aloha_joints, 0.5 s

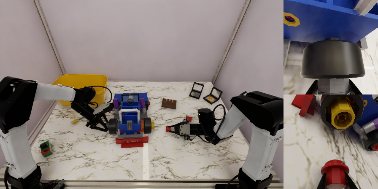R joints 20 110 26 52 -50 -64, 286 -162 27, 26 90 -34, 81 -1 59, 21. L joints -20 109 67 -46 49 59, 275 175 59, -21 -72 -66, -94 -4 35, 42. Camera -161 -1 647, 76 0 -65, 0 -100 1
[-0.342, 1.897, 1.162, -0.801, 0.864, 1.038, 0.44, 0.355, 1.912, 0.453, 0.900, -0.874, -1.117, 0.23]

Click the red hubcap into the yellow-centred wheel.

[-0.342, 1.897, 1.162, -0.801, 0.864, 1.038, 0.00, 0.427, 2.014, 0.541, 1.135, -0.973, -1.120, 0.00]
